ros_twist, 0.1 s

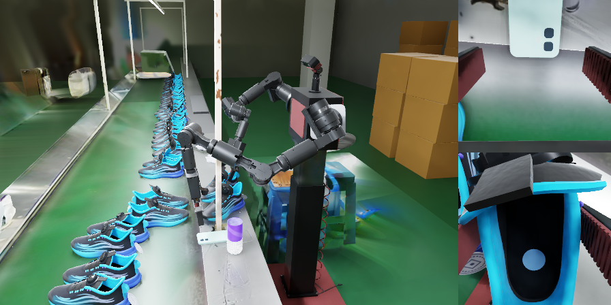R 418 104 105, 38 26 -89, 56 -83 0, 73. L 547 463 100, -13 -2 -99, -11 99 0, 85. Camera 560 1711 847, -10 -93 -34, -99 11 0

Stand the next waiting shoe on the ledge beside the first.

right_twist: {linear: {x: -0.034, y: -0.003, z: -0.072}, angular: {x: 0.00, y: 0.00, z: 0.00}}
right_gripper: {position: 0.033}
left_twist: {linear: {x: 0.000, y: 0.000, z: 0.000}, angular: {x: 0.00, y: 0.00, z: 0.00}}
left_gripper: {position: 0.086}
